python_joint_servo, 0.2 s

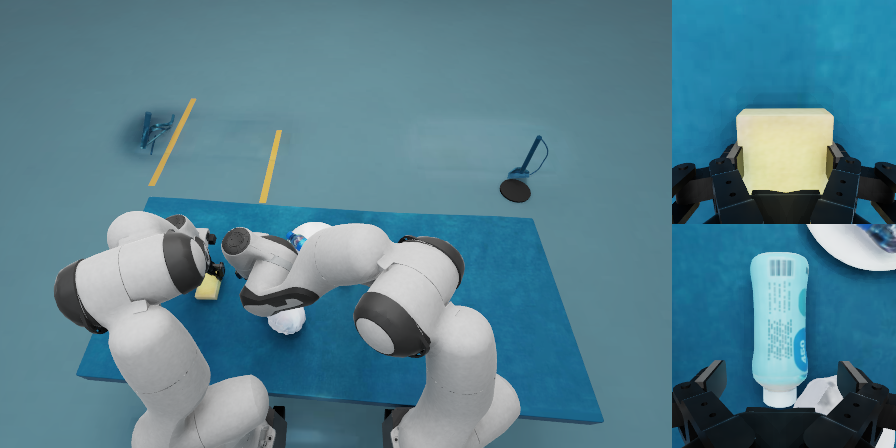R joints 28 23 23 -117 -28 141 31, 403 212 122, 17 -2 -98, -9 -100 1, 85. L joints 21 21 0 -138 -2 159 -22, 461 428 23, 1 -1 -100, -1 -100 1, 56. Camera -84 -15 1134, 57 1 -82, 1 -100 -1
right.servo_j([0.495, 0.402, 0.407, -2.047, -0.492, 2.456, 0.547])
right.gripper.move(0.085)
left.servo_j([0.363, 0.363, 0.004, -2.406, -0.027, 2.770, -0.378])
left.gripper.move(0.056)

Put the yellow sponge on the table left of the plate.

right.servo_j([0.507, 0.477, 0.380, -2.031, -0.533, 2.515, 0.563])
left.servo_j([0.360, 0.363, 0.007, -2.403, -0.028, 2.764, -0.378])
left.gripper.move(0.085)
